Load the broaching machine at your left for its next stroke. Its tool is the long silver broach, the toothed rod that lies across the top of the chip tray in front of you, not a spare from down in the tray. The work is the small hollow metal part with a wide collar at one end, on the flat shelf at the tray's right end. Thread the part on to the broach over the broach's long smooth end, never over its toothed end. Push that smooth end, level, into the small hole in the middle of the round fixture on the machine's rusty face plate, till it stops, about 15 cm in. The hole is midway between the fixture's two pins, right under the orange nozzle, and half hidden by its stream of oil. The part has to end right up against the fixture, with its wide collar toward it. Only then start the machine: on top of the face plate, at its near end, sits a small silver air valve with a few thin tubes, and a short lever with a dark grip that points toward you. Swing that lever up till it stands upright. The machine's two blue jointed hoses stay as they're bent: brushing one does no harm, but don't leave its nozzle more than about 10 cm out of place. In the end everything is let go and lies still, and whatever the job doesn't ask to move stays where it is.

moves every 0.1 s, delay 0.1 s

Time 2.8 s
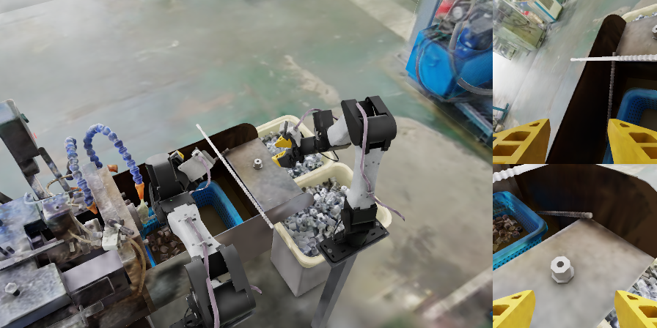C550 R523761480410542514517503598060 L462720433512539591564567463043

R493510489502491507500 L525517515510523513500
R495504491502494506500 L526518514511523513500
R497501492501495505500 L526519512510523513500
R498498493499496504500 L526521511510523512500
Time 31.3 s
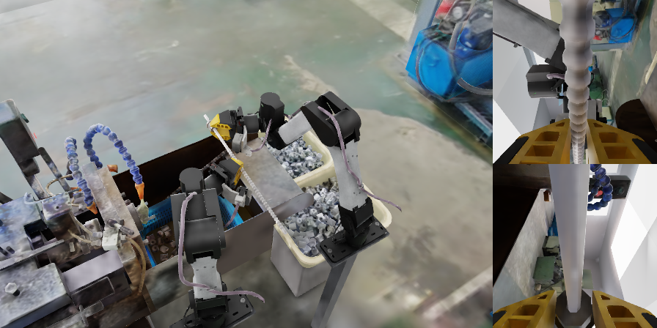C550 R474727472401499484501400496026 L498728439568503573496600500010

R498500497
R497500497
R497500497
R497500497
R498500497
R498500498
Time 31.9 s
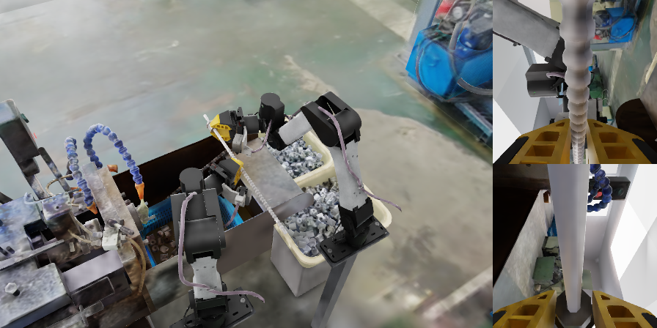C550 R474726472401499483502400496026 L498728439568503574496600500010

hold
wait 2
R499501500500500500527
R500501500500500500527
R500501500500500500521
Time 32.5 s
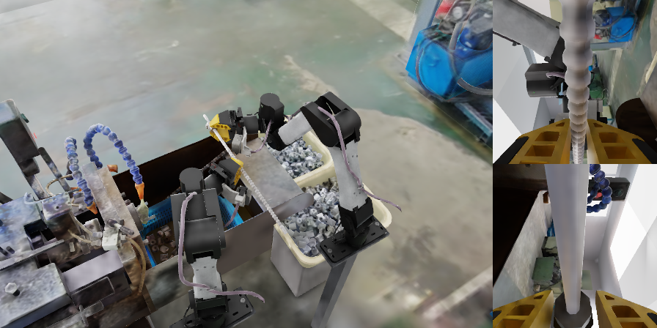C550 R473726471401499483502400495041 L498728439568503574496600500010

R501501503
R502501503
R501501503
R501501503
R501501502
R513501502498501499500 L495503501499495503491
R526500503497501498500 L490506503498490505491
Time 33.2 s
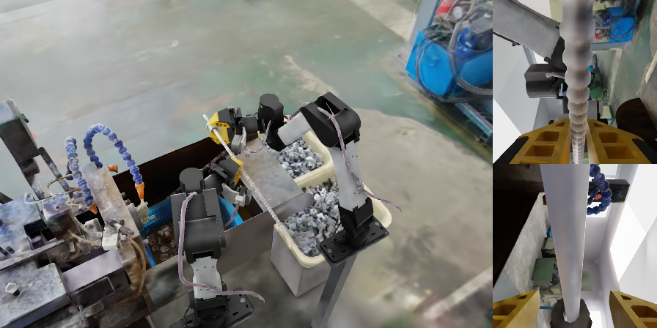C550 R473726470402499483502400495052 L498728439568503574496600499010

R536496499495501497500 L486508506498485507491
R540488495494501497500 L484509509499482509491
R538484486492500496500 L484514511496480509491
R537485481490499495500 L485516513495480510491
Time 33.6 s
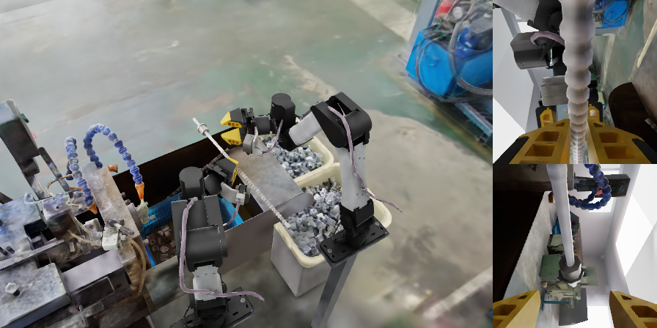C550 R483726470401502486498400501052 L493730441557510582491599494010

R536485477489500495500 L487515514495480510491
R536485474489501495500 L487512515496480510491
R525489480492500497500 L490505513498485508491
R523489479492500497500 L489502514498485508491
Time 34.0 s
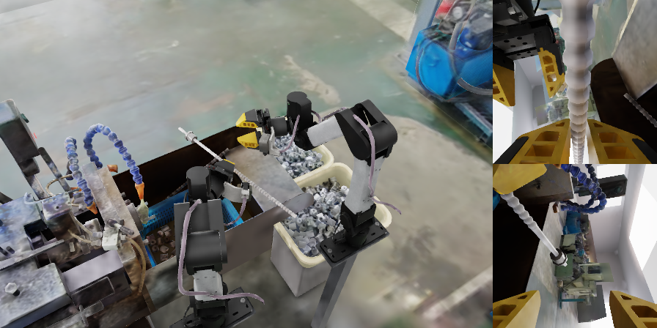C550 R495721463401507487492401512052 L490736444540521589485598483010

R525493476488501495500 L490500517498485508491
R522494479490501496500 L492496517500488507491
R522489477492501498500 L491494519500487507491
R524494474488502496500 L491498520497485507491
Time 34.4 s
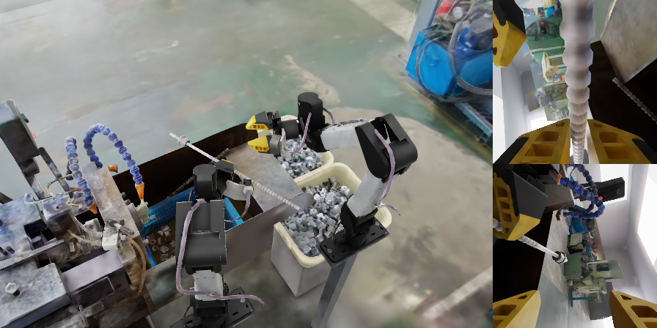C550 R502718456401510488488403520052 L488738447527528592482595476010

R521496477489502496500 L493500516497487506491
R520493475491502497500 L492502517496486506491
R521496471488502496500 L491505519494485506491
R517498476489502497500 L493505517495487505491
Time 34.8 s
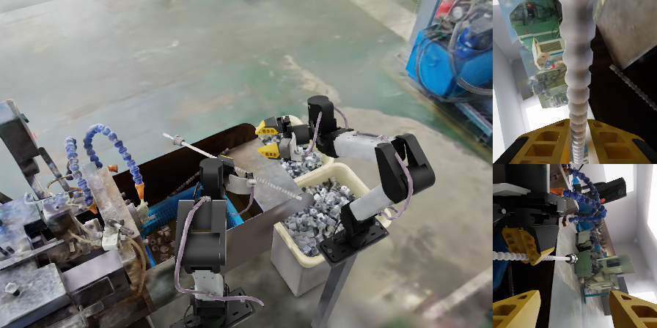C550 R509715447402514489483406531052 L486739450514534593480593469010

R516497476489503497500 L493504516495486505491
R517502471485503495500 L493504517494485504491
R514503477488503496500 L495503515495487503491
R511501476489504496500 L494502515495486503491
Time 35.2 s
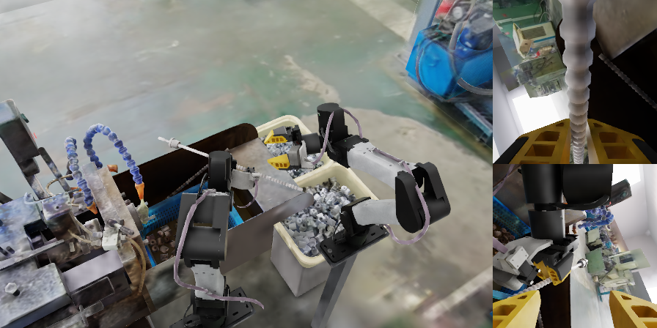C550 R515714437402516489481411541052 L485741454502542591480589459010

R511507471485505494500 L494503515493485504491
R509508479487505495500 L496502513496488503491
R505507477487504496500 L496501512496487503491
R504513472483505495500 L496503512493485503491
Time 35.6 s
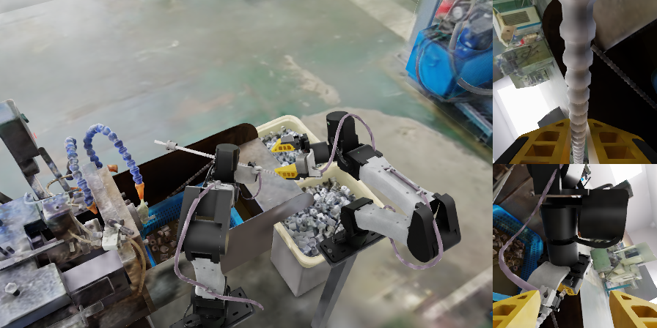C550 R519713428402518491480415548052 L484743456491549587482585450010

R502517464480506494500 L498504513491484503491
R500517466479508494500 L498502513492483503491
R495521471477510492500 L498500511493483502491
R491524476476512492500 L499500509494483502491
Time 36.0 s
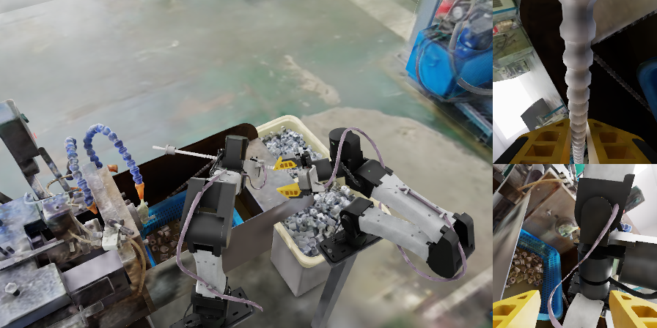C550 R519715415403519487477421557052 L484745458481559579486578439010

R485527481476515492500 L500501508494483502491
R481528486477517492500 L501502506493483502491
R486520501483518493500 L500501506496487502491
R482522505484519493500 L500500505498488502491
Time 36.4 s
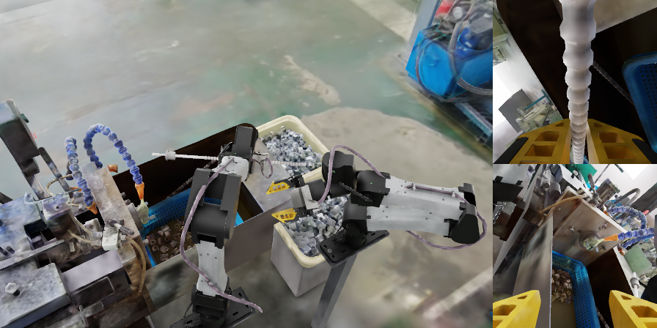C550 R515721399404522481472437572052 L485746459470568567495569428010

R476524500484516494500 L501501503496488502491
R481525498486512493500 L502502503496489503491
R479530499486512491500 L504502504496489502491
R474524496485511495500 L504502502495489502491
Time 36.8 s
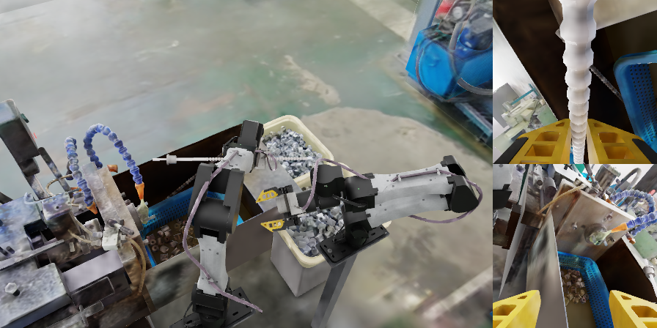C550 R508726397403523488477448582052 L486746459466572560502564423010

R479523496488508494500 L502502502497490502491
R478530498487508493500 L503503502497490502491
R473525498486507496500 L504504500495489503491
R478521498489505495500 L503504501497491503491
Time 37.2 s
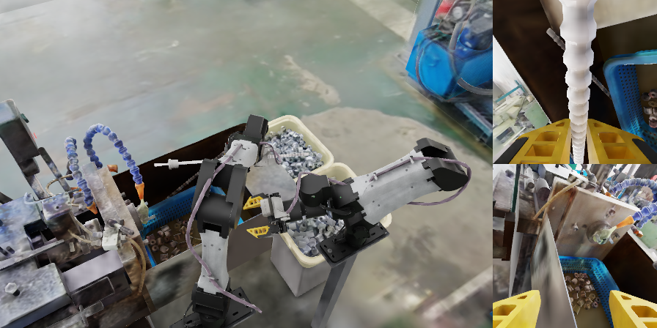C550 R499730395403521491482459589052 L488746458463577551509558419010

R477524499488504494500 L504504501498491503491
R468511499486504499500 L503504499496490503491
R474509500489503498500 L502504500497492503491
R471506502487503499500 L503506500497491503491
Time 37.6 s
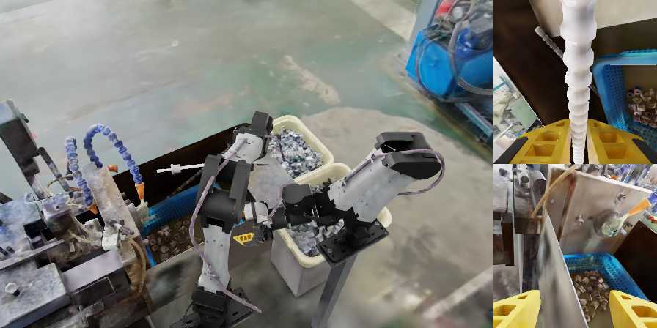C550 R491739394404527491483469594052 L489747457461581544516553417010

R464500505485503502500 L503507497495491503491
R456504508483503501500 L504508497495490502491
R457507509483503500500 L505509497495490502491
R459504511482504500500 L503509496495490501491
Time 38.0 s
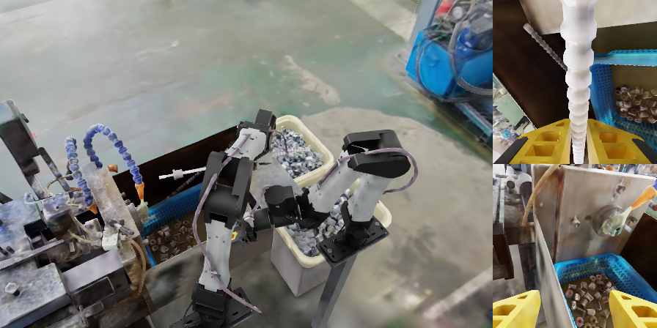C550 R482742395404525492487480597052 L490748456459583537522548415010

R460502512482505500500 L503511495495490501491
R463499514481507500500 L501512494495490500491
R464498515481509499500 L500513494495491500491
R468498515480511499500 L497513494496491500491
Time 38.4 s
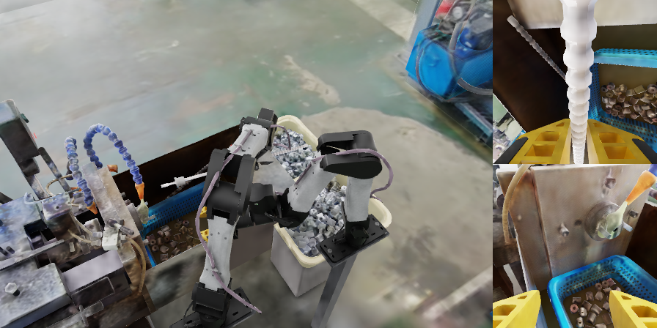C550 R468744400403525495494498600052 L491749453458587527532542415010

R471501516481513498500 L494513494496491501491
R480502514486511498500 L494512495496493502491
R482503515487513498500 L491512495496494502491
R483504515487513498500 L488511495496494502491
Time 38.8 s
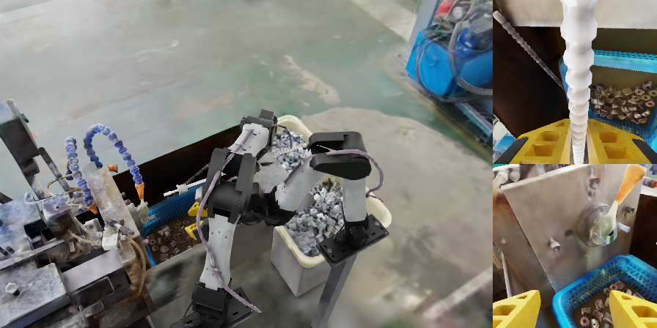C550 R461743402403526499503514599052 L492751452460589523539539417010

R483504514488514498500 L485511493495493502491
R488503511491510498500 L486511494495495503491
R490503509492510499500 L487511494495495503491
R490504507493509499500 L487512493495496503491
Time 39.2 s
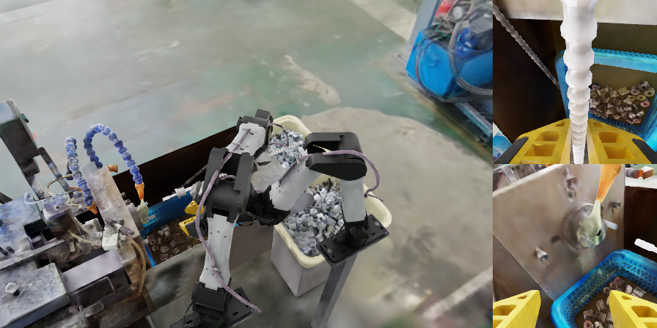C550 R457744405404529506513523596052 L490752451461590520543537418010

R488506506493510499500 L486512492495496503491
R488507506492510499500 L485513490494496504491
R489507504492510499500 L485514489494496504491
R491505503494508499500 L487513489494496504491
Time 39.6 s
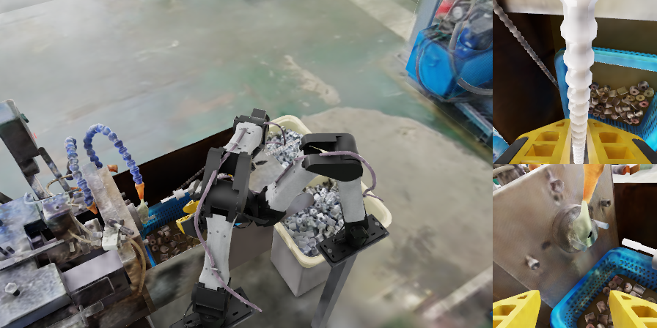C550 R455745407405530512522529593052 L488752451462590519546536419010

R493503502496506500500 L489513489494497504491
R494502502498504500500 L490512489494498504491
R495502501 L491512489494498505491
R495502500 L491512489494498505491
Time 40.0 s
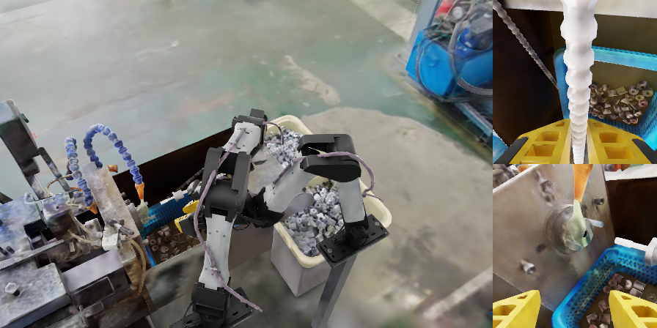C550 R455746408406531516526533591052 L487752451462591518547536420010

R494502500 L490512489494498505491
R496502500 L491511492496499505491
R498501500 L492509495497499504491
L495505497498499503491
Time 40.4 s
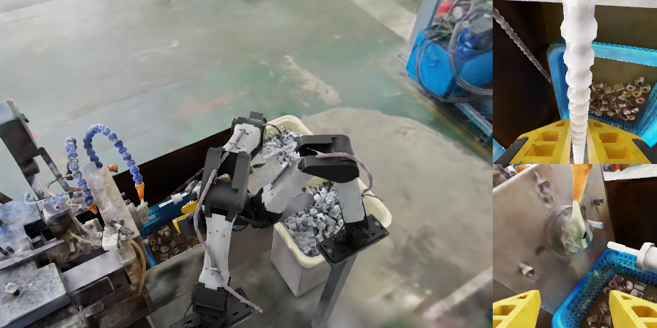C550 R454746408406531517527533590052 L486755449460591515548534419010

L497501500
hold
hold
hold
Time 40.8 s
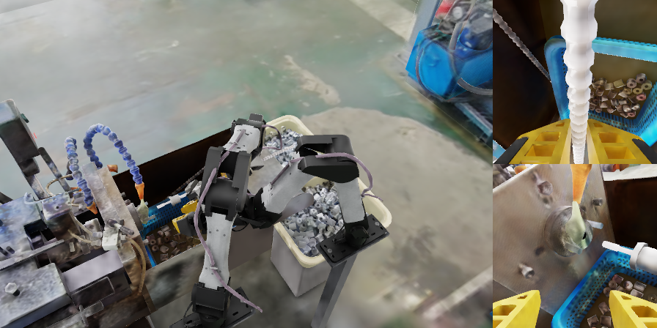C550 R453746408406531517528533590052 L485756448458590513547534419010

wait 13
L498499499497500498491
L494499496494500497491
L493500495493500496491
L494501496493501495491
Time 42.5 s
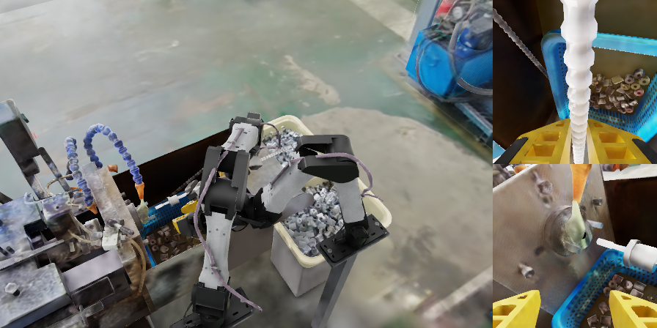C550 R453746408406531517528533590052 L484755447459590510549531418010

L497501497494502495491
L498501496494502495491
L498501495494502495491
L498501496494502495491
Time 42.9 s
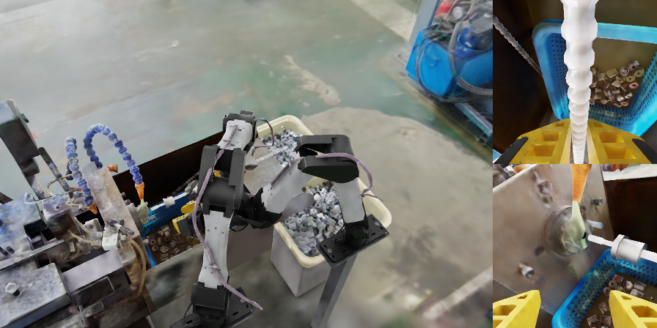C550 R453746408406531517528533590052 L480755446462592503550523417010

L500502498496502496491
L502502499498502497491
L504501499498502498491
L504501499
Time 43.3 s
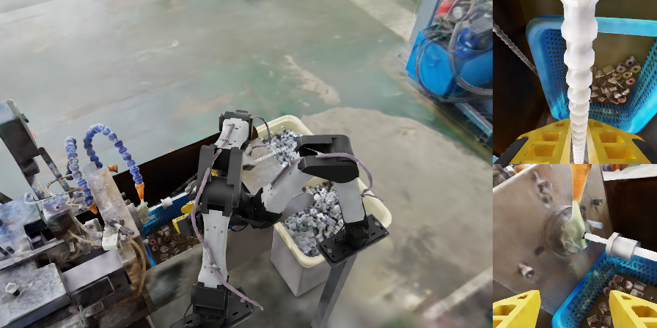C550 R453746408406531517528533590052 L479755445463593499551519416010

L504501499
L504501500
L503501499
L503501500
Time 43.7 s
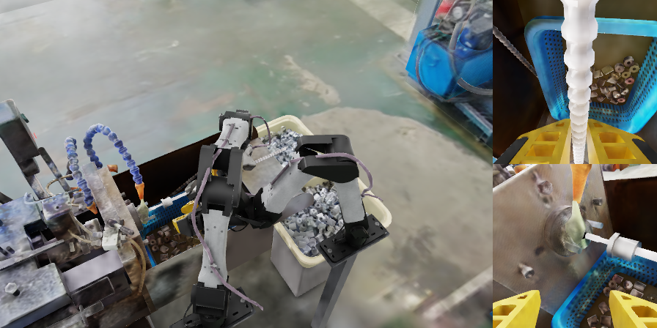C550 R453746408406531517528533590052 L479755445464593499550518416010

L502501499
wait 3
L499500499
L497500498
L498500498
L498500498
L498500498
L498500498
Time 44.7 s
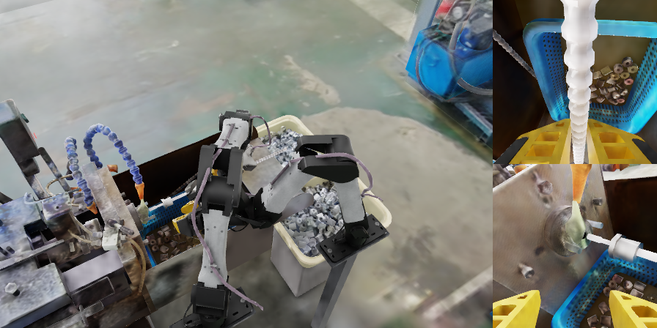C550 R453746408406531517528533590052 L480755445465594499550517415010

L498500498
L498500498
L498500498
L498500498
L498500497
L498500498
L499499499
L499497500
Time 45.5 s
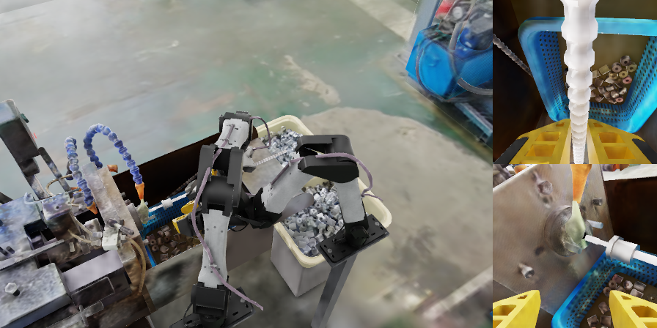C550 R453746408406531517528533590052 L480756444465594497549516415010

L499497500
L499497501
L499497500
L500497501
L500497501
L500497501
L500497501
L500497501
L500497501
L500498501
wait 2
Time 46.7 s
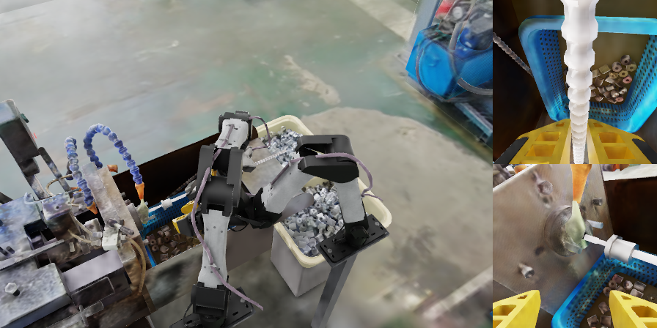C550 R453746408406531517528533590052 L479756444465594498550516415010

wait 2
L499500500
L497500499
L495500498
L494500497
L493501496
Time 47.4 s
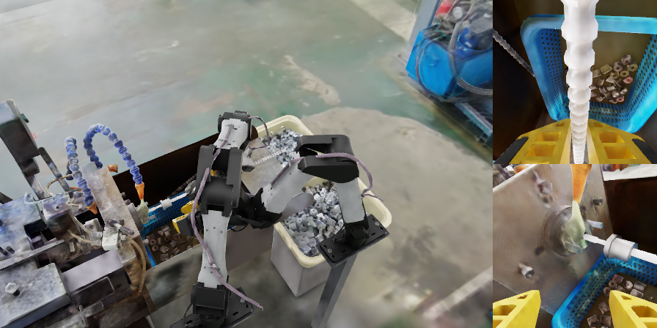C550 R453746408406531517528533590052 L479755444465594498550517415010

L493501496
L493501495
L492501494
L494501495
